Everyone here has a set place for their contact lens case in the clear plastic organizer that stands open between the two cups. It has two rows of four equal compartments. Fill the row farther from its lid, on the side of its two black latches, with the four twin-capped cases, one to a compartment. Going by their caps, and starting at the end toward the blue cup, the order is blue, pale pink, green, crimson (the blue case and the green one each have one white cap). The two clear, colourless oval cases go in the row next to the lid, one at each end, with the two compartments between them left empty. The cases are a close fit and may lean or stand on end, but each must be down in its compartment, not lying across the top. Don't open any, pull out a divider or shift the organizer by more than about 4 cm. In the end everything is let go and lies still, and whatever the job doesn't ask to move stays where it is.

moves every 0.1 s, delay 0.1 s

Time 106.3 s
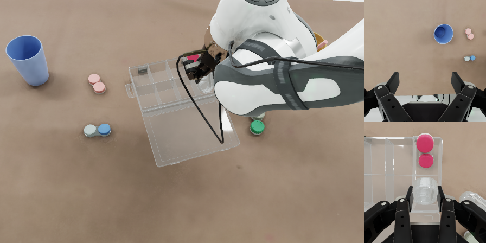C558 R520664385487594531595502532040e588548281 L399590382499600496600500494087e396541268

R502502500502502498490
R502502500502502498490
R502502500502502498490
R502502500
hold
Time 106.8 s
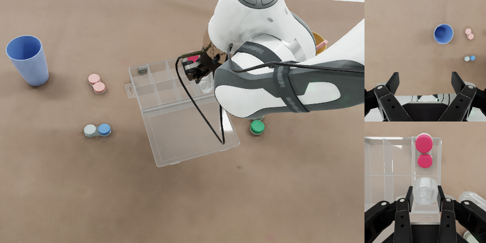C558 R520664385490594532595500531040e587548281 L399590382499600496600500494087e396541268

hold
hold
hold
hold
hold
R500499500500500500521
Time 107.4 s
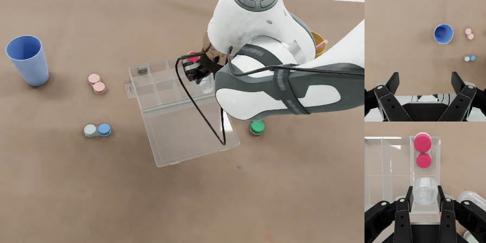C558 R520665385490594533595500530040e587548281 L399590382499600496600500494087e396541268

R500499500500500500521
R500494500500499500521
R500489500500499500512
R505482500496494499500
R509475500493489497500
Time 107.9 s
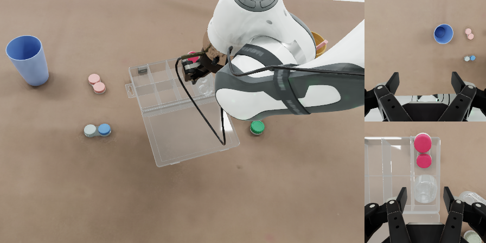C558 R520664385490594533595500531061e588548281 L399590382499600496600500494087e396541268

R519477499487479494500
R525481499482471492500
R530487498478463489500
R530492499476459487500
R525498500475457486500
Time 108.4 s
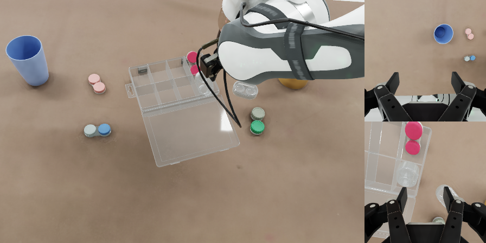C558 R532659385497599516582493557061e590548282 L399590382499600496600500494087e396541268

R521504502476457485500
R519517505480460485500
R518528506483463484500
R510530504487471488500
R504526502490479492500
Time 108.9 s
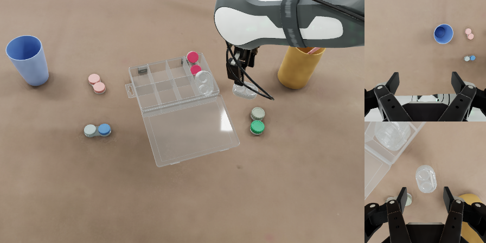C558 R545664385521598495543495590061e591555292 L399590382499600496600500494087e396541268

R499514501493487496500
R499503501494492499500
R499496501496494500500
R499494501496495500500
R499495500496496500500
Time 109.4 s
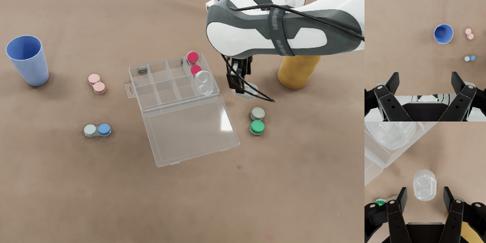C558 R545669385524597494535497594061e590559296 L399590382499600496600500494087e396541268

R499496499496496500500
R498497499497497500500
R497499499498498501500
R496501499
R497502499
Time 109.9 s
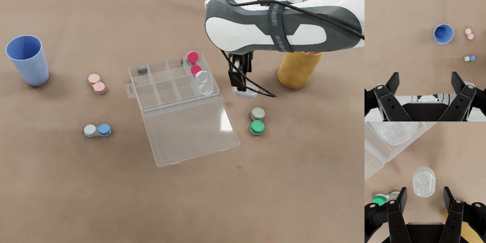C558 R545667385525596493531499595061e589559297 L399590382499600496600500494087e396541268

R498502499
R498501499
R499500498
R499499498
R499499498
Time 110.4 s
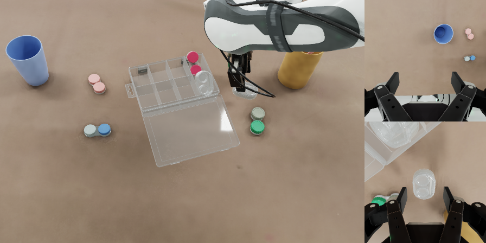C558 R545668385525597492531499595061e589560297 L399590382499600496600500494087e396541268

R499499498
hold
hold
hold
hold
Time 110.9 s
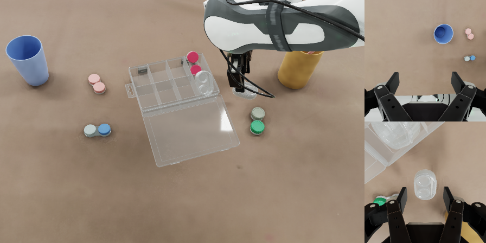C558 R544668385524597492532500595061e589560297 L399590382499600496600500494087e396541268

hold
R501505500
R501511500
R502517500
R502523500
R501523501
R501522501
R500516501
R500511501
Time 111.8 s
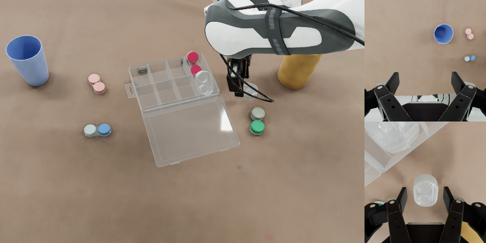C558 R545673385523597490532502595061e589561299 L399590382499600496600500494087e396541268

R501507501
R501505502
R501505502
R502505501
R503504501
